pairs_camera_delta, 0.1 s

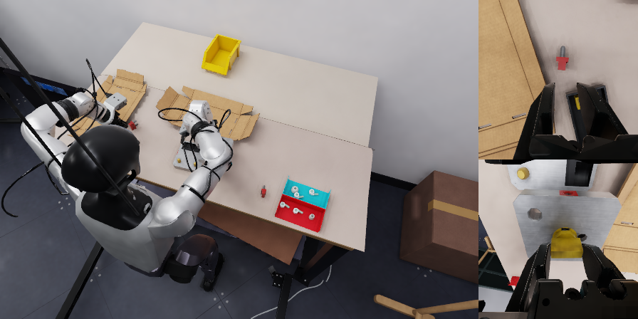R -81 -49 1005, 25 55 80, 23 -83 50, 34. L -417 -127 1088, 24 17 96, 81 51 -29, 24. Camera 937, 0 -50 -86

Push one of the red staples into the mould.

R: position x=-2 y=-12 z=+4 rotation rx=+1.0 ry=+1.5 rz=+1.5 grip=-14 | L: position x=+0 y=+0 z=+0 rotation rx=+0.0 ry=+0.0 rz=+0.1 grip=-1
